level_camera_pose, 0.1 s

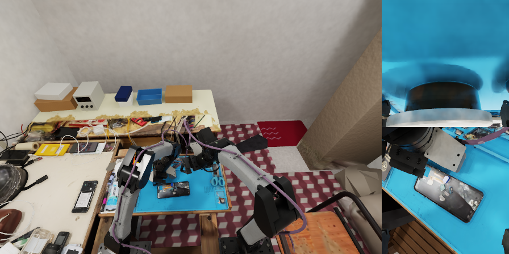R -7 696 409, -54 83 12, 76 42 50, 89. L -204 865 451, -51 85 -12, 15 -6 -99, 86. Camera 888, -1 72 69, 100 1 0
R498674352446583512576542550089 L449716363449585488515494401086

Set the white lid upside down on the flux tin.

L450708363449585488515495401086
